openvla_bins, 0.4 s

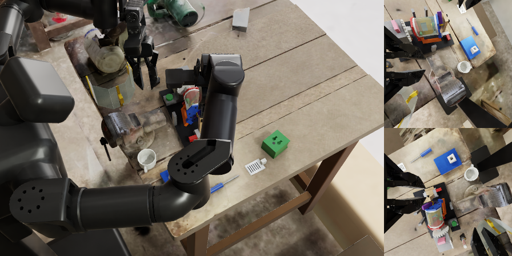R 34 -52 1242, -11 43 90, -6 -90 43, 22. L -149 -144 1332, 9 80 59, -100 5 8, 26. Camera 1211, 0 -55 -84

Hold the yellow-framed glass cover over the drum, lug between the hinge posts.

128 129 129 127 128 128 55 104 122 134 155 164 165 64
